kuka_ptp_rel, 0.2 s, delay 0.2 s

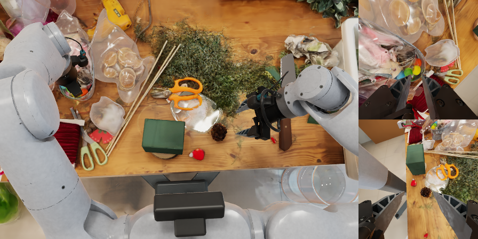R joints 0 -3 -5 -124 48 38 65, 260 -157 211, -10 59 -80, 97 -12 -21, 63. L joints 137 78 -81 -91 -99 16 -41, 405 325 133, -6 7 -100, -84 -54 2, 23. Camera 100 14 1074, 20 -1 -98, -5 -100 0

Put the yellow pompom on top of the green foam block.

R: GRIP(61.8)
L: PTP_REL {A1 2.27, A2 -0.02, A3 -0.18, A4 0.25, A5 3.44, A6 -3.57, A7 1.38}
L: GRIP(22.4)
